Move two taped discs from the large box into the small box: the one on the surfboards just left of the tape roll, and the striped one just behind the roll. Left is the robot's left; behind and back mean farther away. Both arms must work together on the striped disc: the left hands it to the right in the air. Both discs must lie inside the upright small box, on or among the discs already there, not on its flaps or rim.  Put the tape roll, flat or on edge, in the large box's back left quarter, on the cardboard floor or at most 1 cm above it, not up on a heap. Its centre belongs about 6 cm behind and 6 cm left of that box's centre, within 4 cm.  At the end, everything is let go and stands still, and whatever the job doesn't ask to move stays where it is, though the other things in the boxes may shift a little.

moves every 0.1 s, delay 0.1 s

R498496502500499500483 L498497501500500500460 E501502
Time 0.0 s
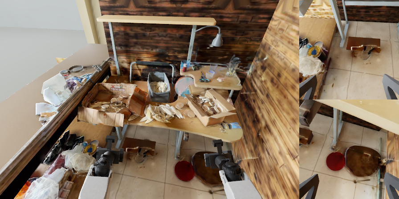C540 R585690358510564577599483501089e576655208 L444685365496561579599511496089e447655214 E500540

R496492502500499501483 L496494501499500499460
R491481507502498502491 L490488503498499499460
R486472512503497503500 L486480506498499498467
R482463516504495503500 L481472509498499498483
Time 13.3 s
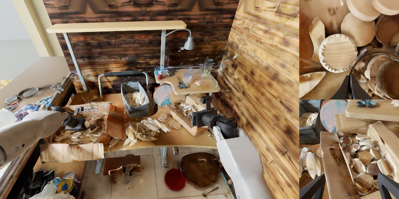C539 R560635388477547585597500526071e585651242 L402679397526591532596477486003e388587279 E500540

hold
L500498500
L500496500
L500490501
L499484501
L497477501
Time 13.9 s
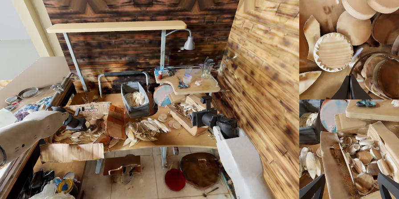C539 R560635388477547585597500526071e585651242 L403678396526591531596477486003e388586278 E500540

L496472502
L497475502
L497481502
L498490501e497490501
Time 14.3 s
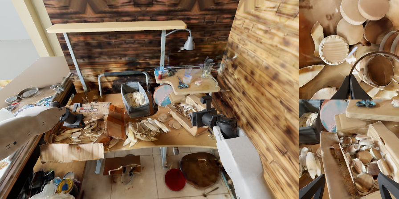C539 R560635388477547585597500526071e585651242 L403669396526591532596477486003e385583277 E500540

L499496501e499493502
L499495502
L499494504
L498498501
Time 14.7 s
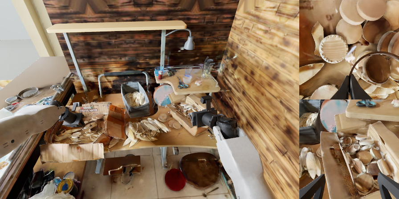C539 R560635388477547585597500526071e585651242 L403669396526591531596477486003e384581277 E500540

L498498501
L498498501
L498498501
hold
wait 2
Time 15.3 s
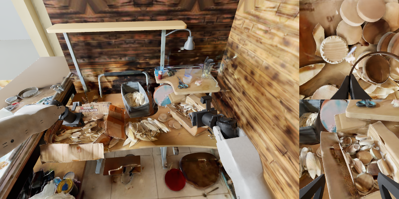C539 R560635388477547585597500526071e585651242 L403668396526591532596477486003e384581277 E500540

hold
L496501502500498501500
L493501503500496502500
L485503507502492503500
L479505510503489504500
L471510510503486507500
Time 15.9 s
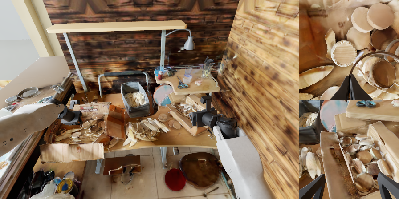C539 R560635388477547585597500526071e585651242 L396667400518591538598482495003e385582277 E500540

L469511512503484508500
L472510513503484507500
L473509515504484507500
L474510514504485507500
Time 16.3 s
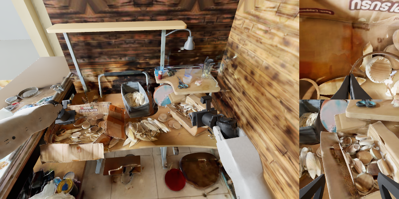C539 R560635388477547585597500526071e585651242 L382669405497590544598494518003e387585279 E500540

L477512511503487506500
L487511507501492503500
L493512505501495501500
L493512505501496501500e511503509
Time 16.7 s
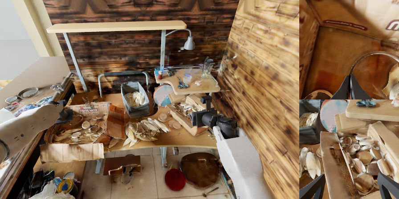C539 R560635388477547585597500526071e585651242 L374672409486588546595500531003e392588282 E500540

L492513504501496502500e511503509
L496508502
L501504504
L501506503
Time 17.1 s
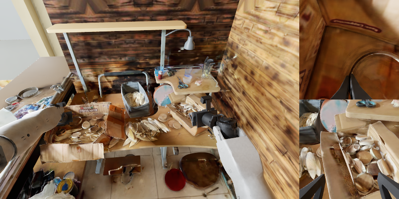C539 R560635388477547585597500526071e585651242 L371677409482587546594501534003e395589284 E500540

L499508502
L500509501
L501508501
L501508500
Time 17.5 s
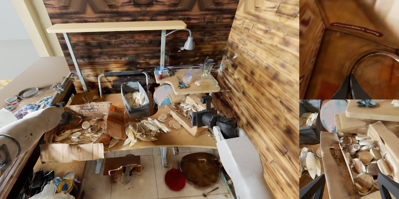C539 R560635388477547585597500526071e585651242 L370678410483587547594500534003e397590285 E500540

L501509499
L501507499499500500516
L502505499499500500516
L503503500500500500511
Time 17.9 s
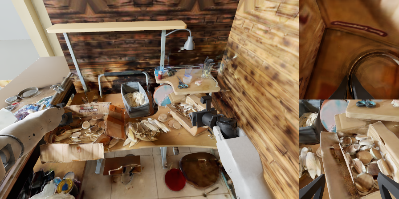C539 R560635388477547585597500526071e585651242 L370679410482587546594501535016e398591286 E500540

L503503500
L502503499
L502503499
L503502499
L502501500
